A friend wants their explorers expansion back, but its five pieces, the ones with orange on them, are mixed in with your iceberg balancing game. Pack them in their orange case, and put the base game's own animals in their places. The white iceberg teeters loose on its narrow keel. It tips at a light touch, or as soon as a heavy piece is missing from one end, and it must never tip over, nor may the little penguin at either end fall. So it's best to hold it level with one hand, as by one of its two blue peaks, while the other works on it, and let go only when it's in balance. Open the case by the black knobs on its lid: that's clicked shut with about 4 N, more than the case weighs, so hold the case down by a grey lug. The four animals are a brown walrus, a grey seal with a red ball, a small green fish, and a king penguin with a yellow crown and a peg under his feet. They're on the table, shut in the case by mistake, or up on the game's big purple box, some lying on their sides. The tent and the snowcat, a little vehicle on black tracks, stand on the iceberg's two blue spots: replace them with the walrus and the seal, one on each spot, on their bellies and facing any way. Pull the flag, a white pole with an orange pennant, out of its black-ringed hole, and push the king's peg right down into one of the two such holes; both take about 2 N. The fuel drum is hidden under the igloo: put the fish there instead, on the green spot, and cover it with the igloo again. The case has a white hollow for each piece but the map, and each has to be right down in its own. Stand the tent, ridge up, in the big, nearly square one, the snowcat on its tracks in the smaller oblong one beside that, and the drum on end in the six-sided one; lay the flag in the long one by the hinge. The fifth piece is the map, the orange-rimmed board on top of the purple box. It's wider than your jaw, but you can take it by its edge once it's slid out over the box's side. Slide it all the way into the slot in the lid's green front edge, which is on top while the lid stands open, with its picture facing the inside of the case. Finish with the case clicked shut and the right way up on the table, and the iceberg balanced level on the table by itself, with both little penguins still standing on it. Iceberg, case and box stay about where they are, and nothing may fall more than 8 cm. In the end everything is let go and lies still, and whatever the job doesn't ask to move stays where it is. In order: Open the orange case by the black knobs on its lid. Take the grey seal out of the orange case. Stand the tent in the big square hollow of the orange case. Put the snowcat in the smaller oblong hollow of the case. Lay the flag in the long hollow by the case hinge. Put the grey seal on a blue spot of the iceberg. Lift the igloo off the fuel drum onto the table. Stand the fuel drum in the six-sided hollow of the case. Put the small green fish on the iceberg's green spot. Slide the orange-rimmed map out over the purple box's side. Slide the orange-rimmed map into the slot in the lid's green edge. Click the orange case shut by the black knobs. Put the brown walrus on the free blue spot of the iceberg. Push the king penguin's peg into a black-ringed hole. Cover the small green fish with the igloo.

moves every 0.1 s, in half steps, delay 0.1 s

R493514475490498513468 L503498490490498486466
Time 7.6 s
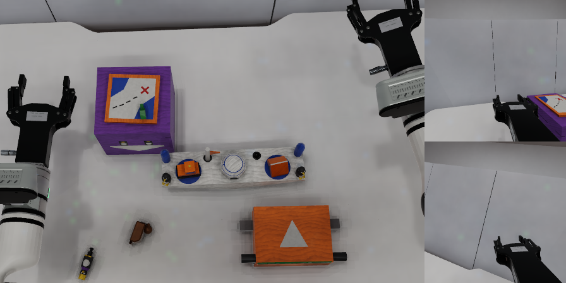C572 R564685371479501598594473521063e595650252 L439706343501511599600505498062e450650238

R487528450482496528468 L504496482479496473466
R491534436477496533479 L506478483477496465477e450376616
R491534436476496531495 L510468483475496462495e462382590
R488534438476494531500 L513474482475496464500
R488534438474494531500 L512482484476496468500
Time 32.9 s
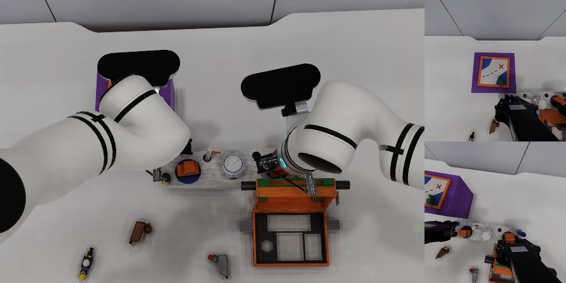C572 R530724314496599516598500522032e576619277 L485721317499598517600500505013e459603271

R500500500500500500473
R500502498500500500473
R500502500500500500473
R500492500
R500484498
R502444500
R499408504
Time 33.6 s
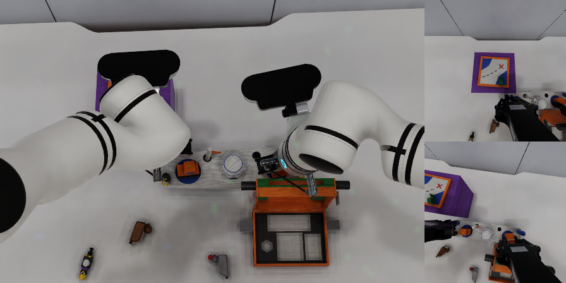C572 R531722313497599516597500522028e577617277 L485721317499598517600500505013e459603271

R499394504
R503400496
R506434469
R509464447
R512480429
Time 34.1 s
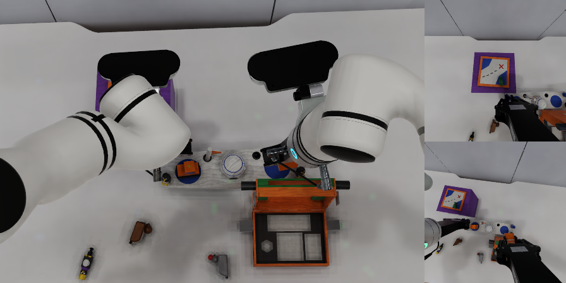C572 R531702308496599516598500521028e583605281 L485721317499599517600500505013e459603271

R515494431
R513508431502500500490
R513514435
R510534445
R508554457
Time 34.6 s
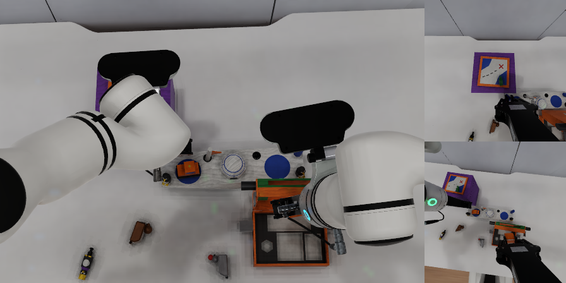C572 R534703292496598517598500520028e588605281 L485721317499599517600500505013e459603271

R506554458
R503556466
R502562474
R503562476
R500544482e506552483
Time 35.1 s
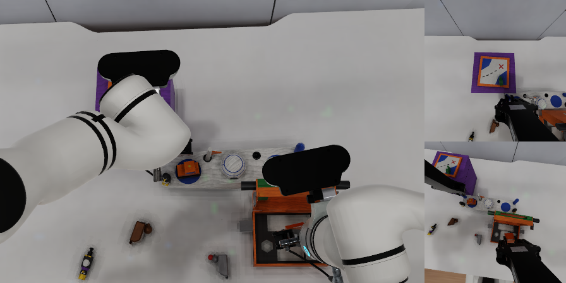C572 R535717285496598517598500521028e587615279 L485721317499599517600500505013e459603271

R499536490e509550481
R499534494
R499530496
R498524498
R500518498e508528485
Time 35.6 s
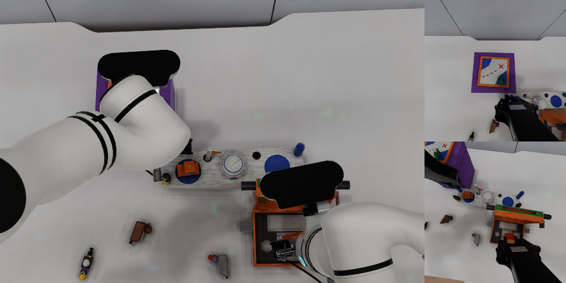C572 R535726283496598517598500521028e587624275 L485721317499599517600500505013e459603271

R500516500e510530483
R501516496
R500516498
R498514500
R500510500
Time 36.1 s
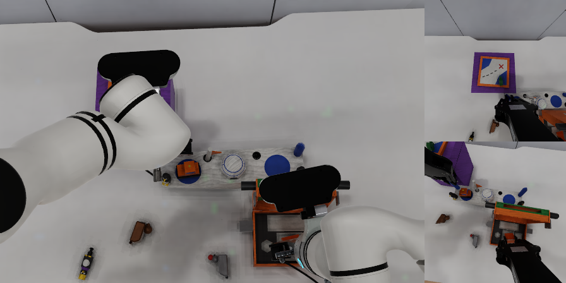C572 R535730283496598517598500521028e588629273 L485721317499599517600500505013e459603271

R500504500e505516491
Re507514491
hold
hold
hold
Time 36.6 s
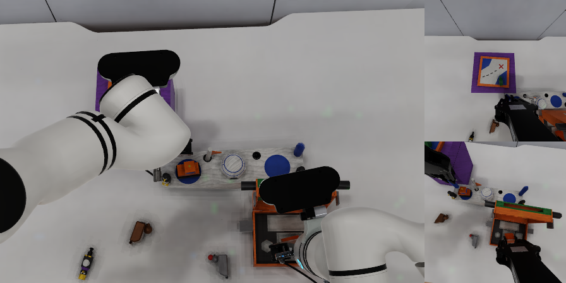C572 R535731283496599517598500521028e589631271 L485721317499599517600500505013e459603271

hold
R498502500
R498504502
R498508500
R498512500
R500510498e506516489
R500506498e506516489
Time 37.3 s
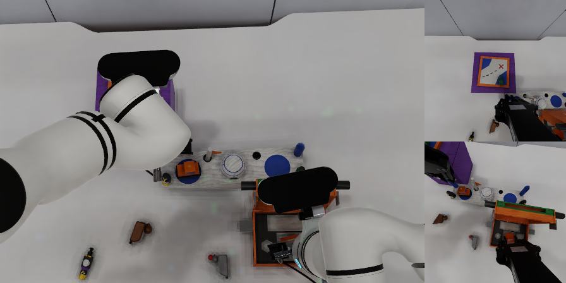C572 R535732283496598517598500521028e588632271 L485721317499599517600500505013e459603271

R501504496498502500514
R500502498500500500514
R500500498500500500512
hold
hold
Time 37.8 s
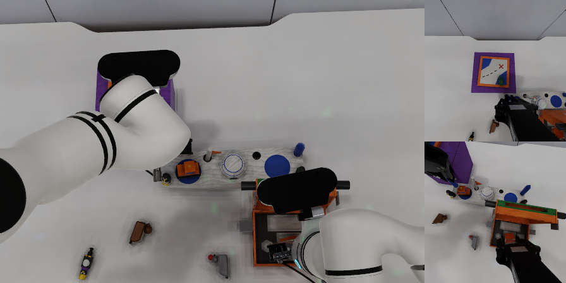C572 R535733283496598517598500521040e589634270 L485721317499599517600500505013e459603271

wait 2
R500492500
R500482500
R500442512497506506500
R501406520495510509500
R505388541492516515500
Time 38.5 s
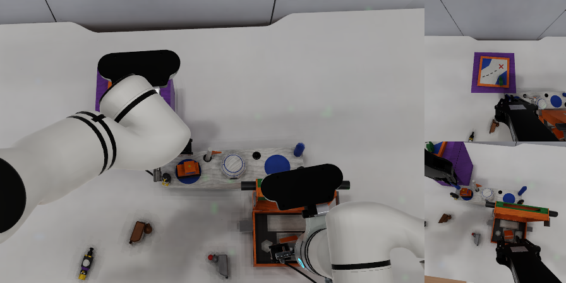C572 R535726282494599514598503519040e592631271 L485721317499599517600500505013e459603271

R508386547489522519500
R513400564489524521484
R515416571489524521484
R513454550486564514489
R509484523481598507500
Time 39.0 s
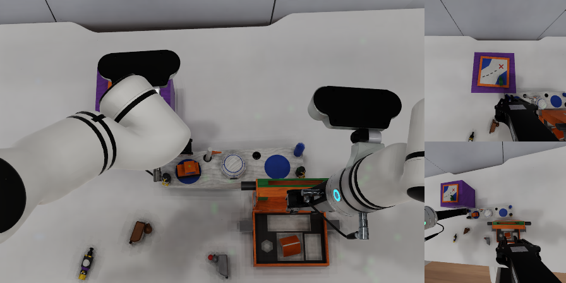C572 R536702293480598505598521493026e604619274 L485721317499599517600500505013e459603271

R502500500477604505500
R498500502479604507500
R498500500479604507500
R498500500477604505500
R500498528483564510500
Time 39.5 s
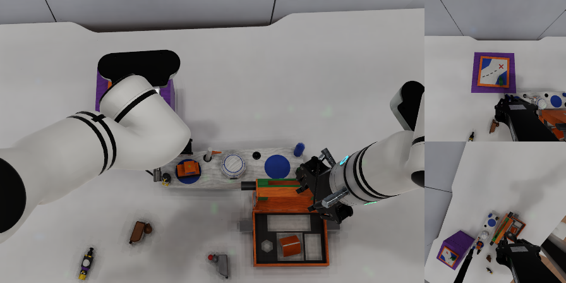C572 R537701295480598506544514412025e604622273 L485721317499599517600500505013e459603271

R506496559488526513500
R514494573490518513500
R515512571492520513500
R511530566492520515500
R509536556490518515500
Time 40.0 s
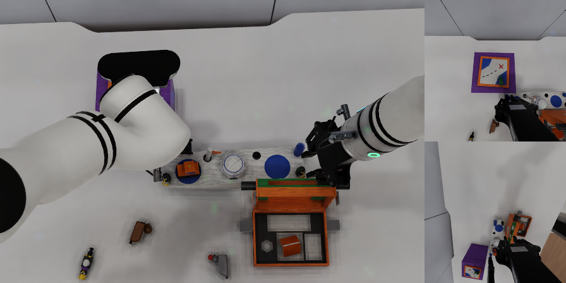C572 R539702308470595501519507402025e603624273 L485721317499599517600500505013e459603271

R505536539490514511500
R502534527493512509500
R498530518495508507500
R500524516495506505500
R498518514497506504500
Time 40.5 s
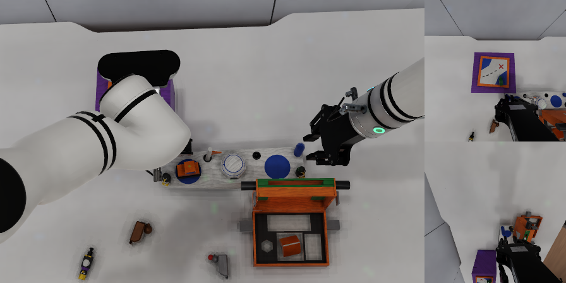C572 R541711316462592498509502400025e599627272 L485721317499599517600500505013e459603271

R498514514497506504500
R497512510
R497510510499504504500
R497510510
R499512510497504504500
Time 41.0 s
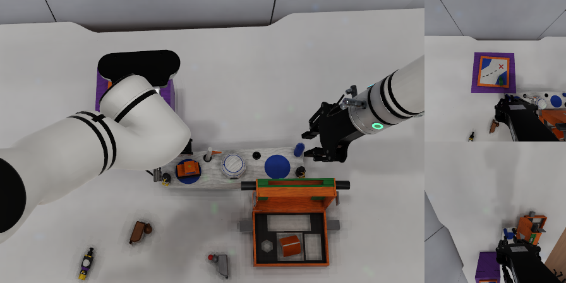C572 R541715318459591498505500400025e595627273 L485721317499599517600500505013e459603271

R499506508
R497500506
R495498503
R496498501
hold
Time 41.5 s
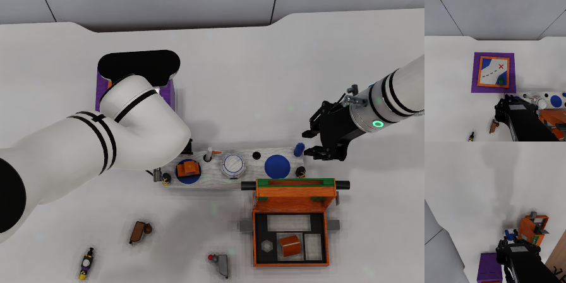C572 R541716319458591497504498400025e593627273 L485721317499599517600500505013e459603271

hold
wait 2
R498506502
R494512499
R490514497
R492514497
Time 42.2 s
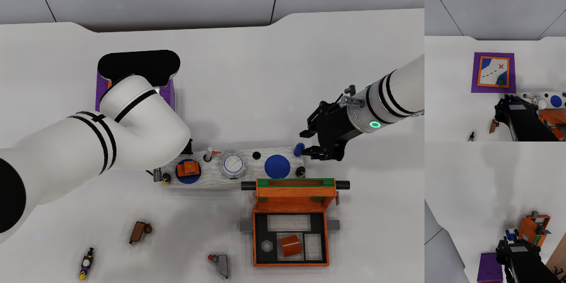C572 R540717320458591498503499400025e591628273 L485721317499599517600500505013e459603271

R494514499
R492514499
R492510499
R494506497
R496506499
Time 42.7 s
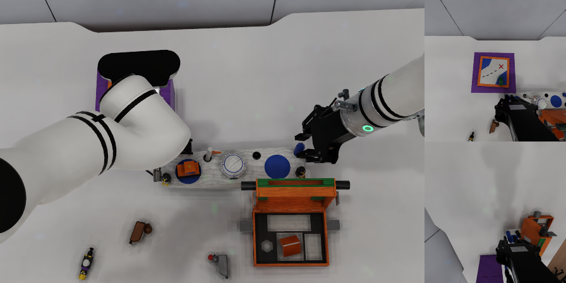C572 R539720319458591497504499400025e588628273 L485721317499599517600500505013e459603271

R496504499500498500476
R496502497500498500476
R498500498500500500487
R498500500500500500488
R498500500500500500488
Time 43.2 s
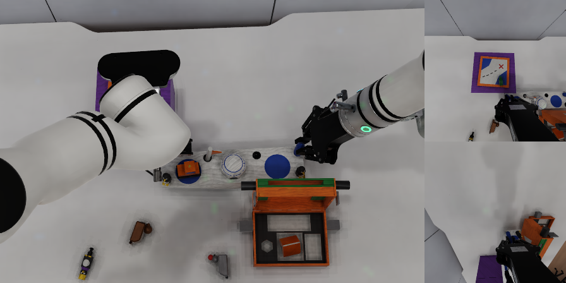C572 R538721319458591497504499400013e587628273 L485721317499599517600500505013e459603271

R498500500500500500488
hold
hold
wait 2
L500500500500500500514
L500500500500500500511
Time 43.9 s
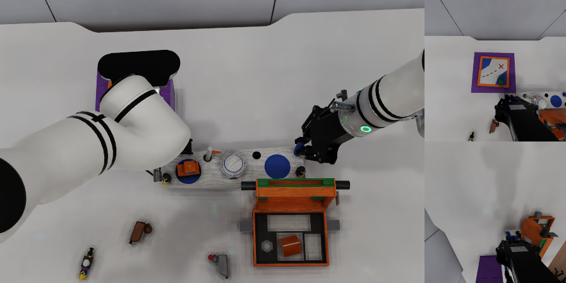C572 R538721319459591497504499400013e587628273 L485721317499599517600500505013e459603271

L500500500500500500509
hold
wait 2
L498492500
L498484500
L507468495
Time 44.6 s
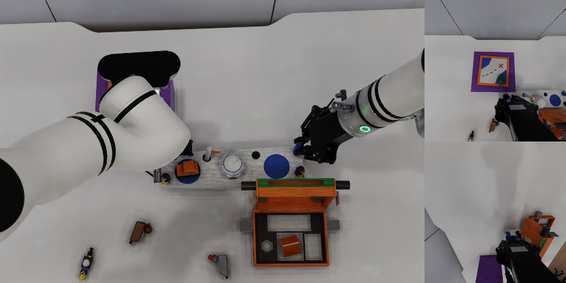C572 R538721320458591498504499400013e587628273 L485720317499599517600500505023e459602271

L516458488500496500500
L522476485500494502507
L522498487500494502507
L520510485498496502505
L518508488
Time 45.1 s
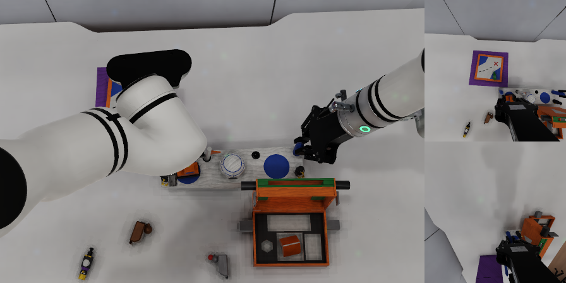C572 R538721320458591497504499400013e587628273 L490715314499599517600500509029e461597272

L513506492500496500500
L511506493
L511506493500498500500
L511504493
L511504495502498502500
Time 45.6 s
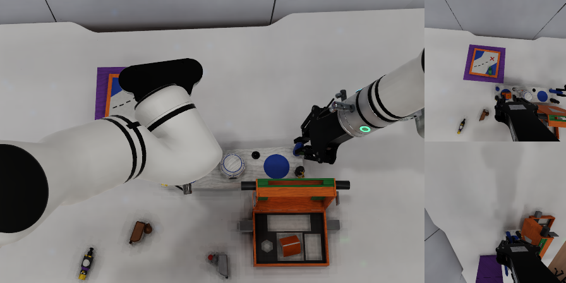C572 R538721320458591497504499400013e587628273 L494717311499599516599499512029e464598272

L506504497
L505502497
hold
hold
hold
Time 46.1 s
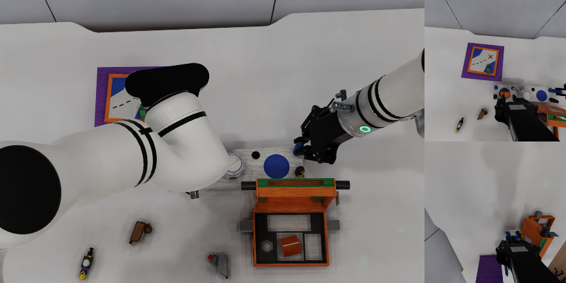C572 R538721320458591497504499400013e587628273 L495718311498599517599500513029e466599272

hold
L497506504500496500500
L495512503
L494522503
L496528501
L498522502
L498514500
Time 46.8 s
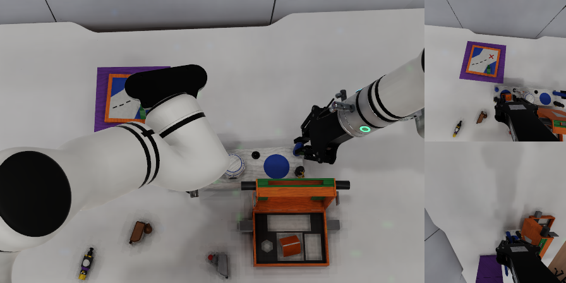C572 R538721320458591497504499400013e587628273 L495721312498599517599500514029e467602272

L498506500498498500471
L498504498498498500471
L498502498500498500482
L498502498500500500485
L498502498498500500485
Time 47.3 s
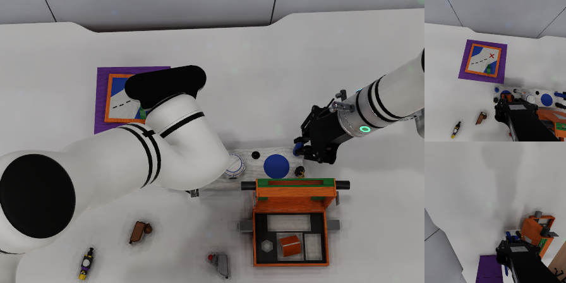C572 R538721320458591497504499400013e587628273 L495722312498599517599500515017e467603272

L498502498498500500485
L499492496
L499484496
L503448494500504500490
L505416491502508500490
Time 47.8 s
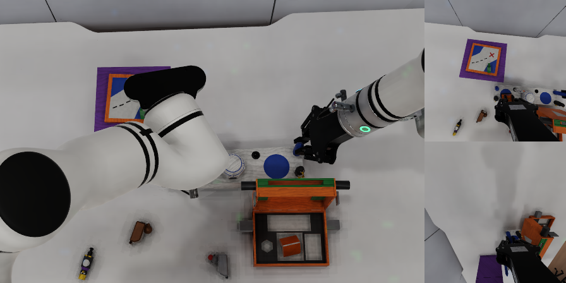C572 R538721320458591497504499400013e587628273 L495720311498599515599500515017e467600272

L518408488502522500490
L528416488502534500490
L536420485500538500490
L536418485500538500490
L539422483500538498490
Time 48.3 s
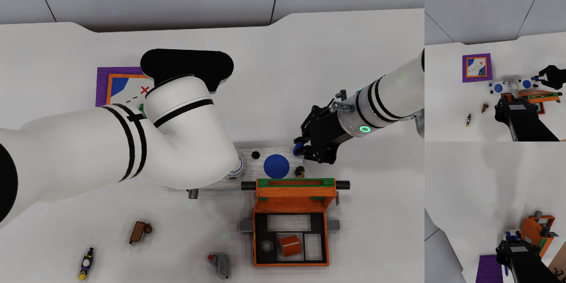C572 R538721320458591497504499400013e587628273 L500700306502599516599500490017e464584271

L541426481502538498490
L548444476502538500490
L556456471500538500490
L563474466500536500490
L565488465500536500490
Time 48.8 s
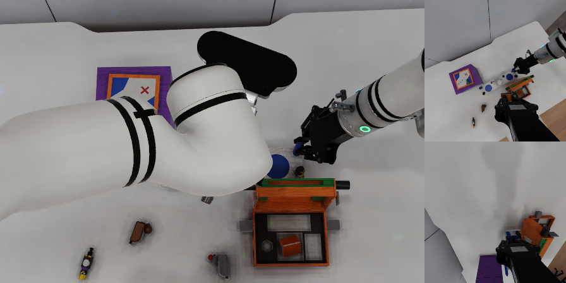C572 R538721319458591497504499400013e587628273 L512686300507599515590500457017e465575268

L548496472500526500490
L548498472500524500490
L557500467500532500490
L550500475500526498490
L541514479500524498490
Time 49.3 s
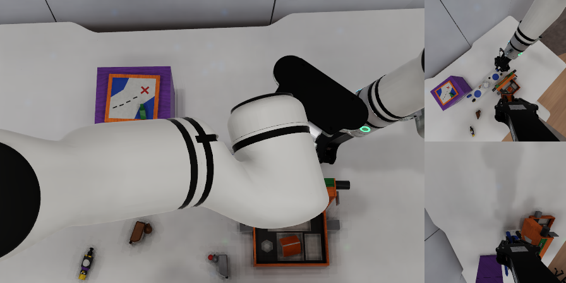C572 R538721319458591497504499400013e587628273 L525685292511599512576500435017e472576268

L546528476500534500490
L548546474500538500490
L539558483500536498490
L517542490500522500490
L511546491498520500490
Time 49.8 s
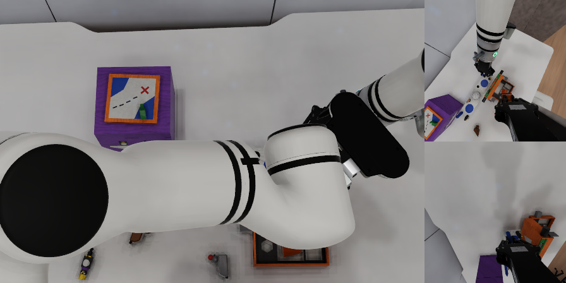C572 R538721319458591497504499400013e587628273 L534695287514599509555500417017e479583270

L519558495500530500490
L513552492500522500490
L515552490500522500490
L517562494500530500490
L514552490498522500490
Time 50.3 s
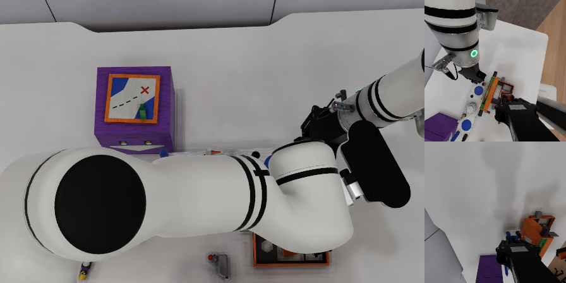C572 R538721319458591497504499400013e587628273 L538708285516599506534501406017e482594270

L513550492498520500490
L517552494500524498490
L516552488498520500490
L509528493498510500490
L507522495498508500490
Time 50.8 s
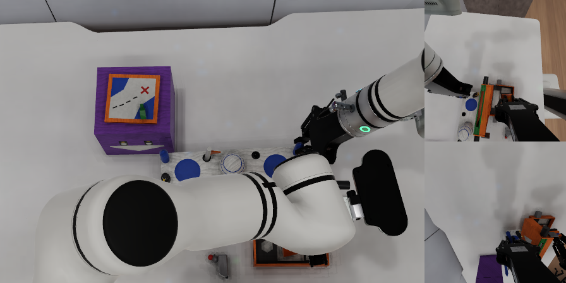C572 R538721319458591497504499400013e587628273 L542720283516599503515500401017e486606269

L506524497500512500490
L507526493500510500490
L507520495500508500490
L504516499500508500490
L504514499498506500490
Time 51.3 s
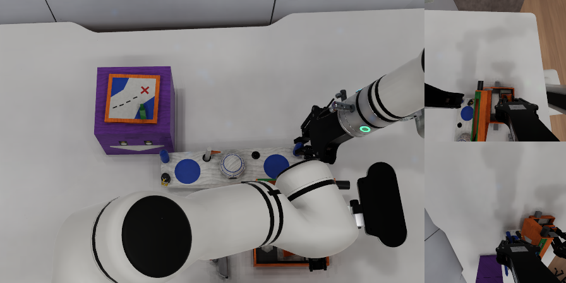C572 R538721319458591497504499400013e587628273 L543726282516599502506501400017e488611267

L505514497498506500490
L505514497498506500490
L503512496
L502506498
hold
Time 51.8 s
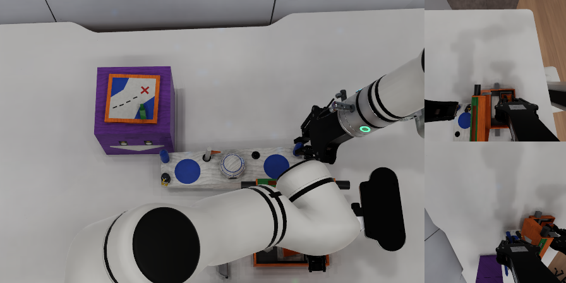C572 R538721319458591497504499400013e587628273 L544729282516599500501500400017e490615265

hold
hold
hold
L500500500500502498490
L502502500
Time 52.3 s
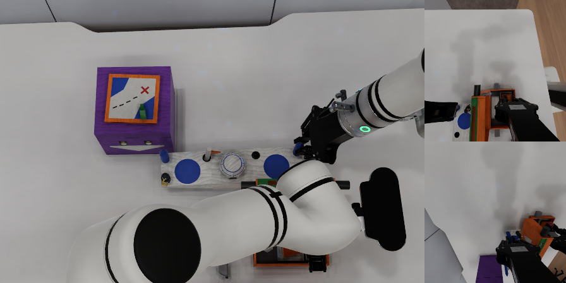C572 R538721319458591497504499400013e587628273 L544729282517599500501500400017e490615265

L502504500
L500506500
L500506500
L500506502
L500508500
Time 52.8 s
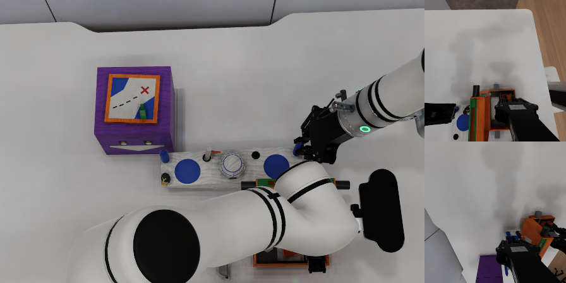C572 R538721319458591497504499400013e587628273 L544730282517599500500500400017e490616265

L500508498
L500504500
hold
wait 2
L500502500500500500514
L500502500500500500511
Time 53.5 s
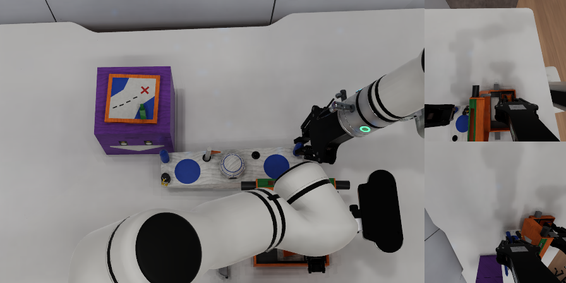C572 R538721319458591497504499400013e587628273 L544731282517599500500500400017e490617264

L500500500500500500509
hold
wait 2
L500492500
L500482500
L493446507503494494500
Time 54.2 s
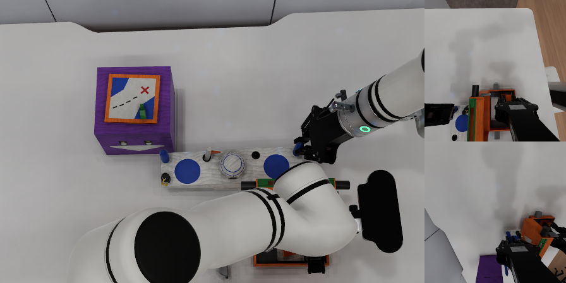C572 R538721319458591497504499400013e587628273 L544730281517599500501499400026e488615265

L486416514505488491500
L472404530510484483500
L465408536513478478500
L452416538513474478493
L454418538513476476493
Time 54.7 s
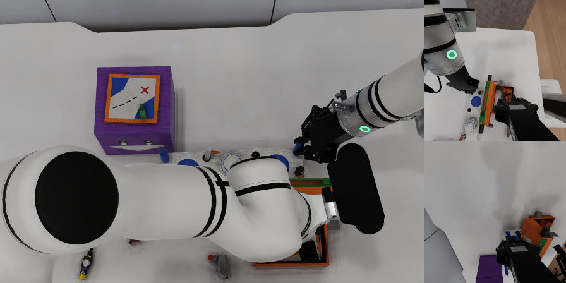C572 R538721319458591497504499400013e587628273 L538711286530595509519503402026e474596271

L450440540513478478495
L446462539513482480500
L456480530508488487500
L451492534506484487500
L450496540508480483500e397552474
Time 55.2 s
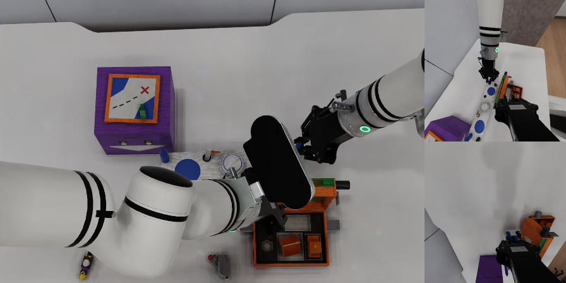C572 R538721319458591497504499400013e587628273 L527699295543587524538507408020e453588269

L440504540508478485500
L442508539506480485500
L442512541507478481500
L446514537506478485500e428566448
L449530531506478485500
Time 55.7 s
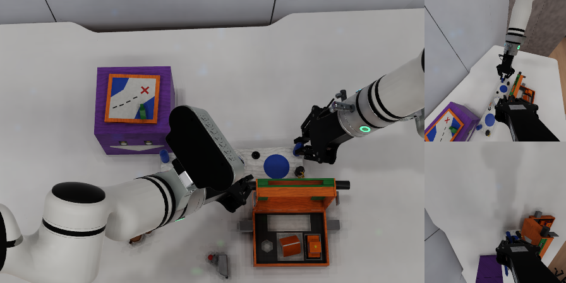C572 R538721319458591497504499400013e587628273 L513700305550578538555506416020e432602260

L457538531506478483500
L456544524506480485500
L478522513503490490500
L485520510503492492500
L488520515503490492500
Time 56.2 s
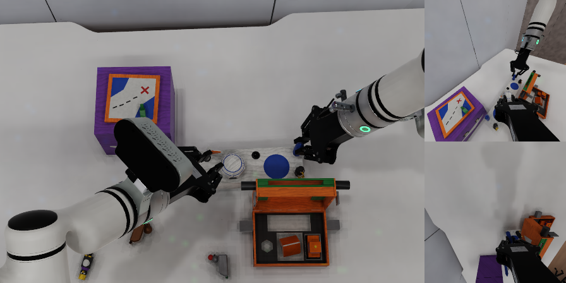C572 R538721319458591497504499400013e587628273 L505708311552570549566503425020e422619247

L480526511501488492500
L486518512503492494500
L489514509503494496500
L493512507503496496500
L493510507503496496500
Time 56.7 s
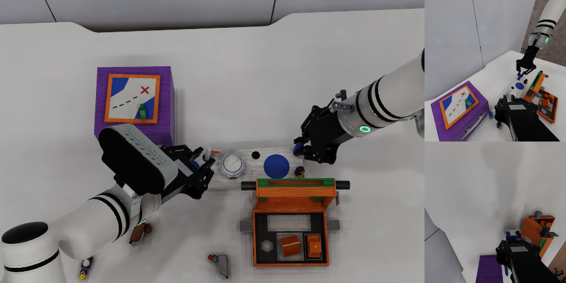C572 R538721319458591497504499400013e587628273 L501712314552567553571500430020e422627241

L491512509503494496500
L491510507503494496500
L493510505
L497504504
hold
